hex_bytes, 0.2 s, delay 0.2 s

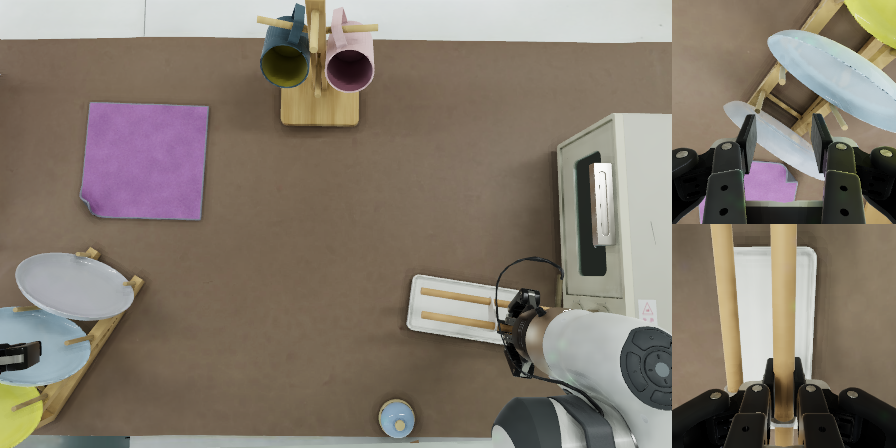R 289 748 -84, 0 100 -2, -16 -2 -99, 14. L -440 639 -103, 0 100 1, -100 0 -10, 42. Camera 875, 1 99 12, 100 -1 0

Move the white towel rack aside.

8047FB7FD81D8007FB91480080080080080080084A
